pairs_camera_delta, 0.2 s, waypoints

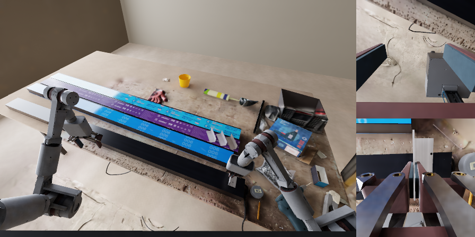R 254 268 735, 8 55 83, 92 29 -28, 2. L -409 133 728, -2 68 74, 100 0 2, 78. Base. Camera 803, 0 -71 -71

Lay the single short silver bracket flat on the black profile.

R: position x=-5 y=+19 z=-13 rotation rx=-1.0 ry=-0.7 rz=-1.5 grip=-2 | L: position x=+0 y=+0 z=+0 rotation rx=+0.1 ry=+0.0 rz=+0.0 | base forward=+0 left=+0 turn_left=+0.0
